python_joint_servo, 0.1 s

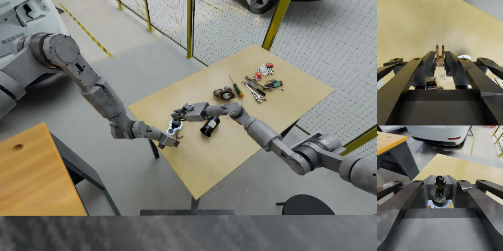R joints 138 -95 -98 -29 64 38 -70, 703 64 115, 39 72 -58, 88 -47 0, 15. L joints -4 92 68 -89 -14 25 33, 570 70 58, 38 -26 -89, 59 81 1, 16. Torso joints 22. Base. Camera 108 -1 869, 57 0 -82, 0 -100 0
right.servo_j([2.414, -1.662, -1.703, -0.501, 1.111, 0.668, -1.228])
right.gripper.move(0.015)
left.servo_j([-0.073, 1.597, 1.189, -1.553, -0.238, 0.433, 0.577])
left.gripper.move(0.016)
torso.move(0.022)
base.move(0.000, 0.000, 0.000)

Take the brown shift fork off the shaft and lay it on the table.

right.servo_j([2.415, -1.660, -1.704, -0.499, 1.111, 0.665, -1.230])
right.gripper.move(0.000)
left.servo_j([-0.088, 1.625, 1.201, -1.538, -0.266, 0.382, 0.590])
left.gripper.move(0.000)
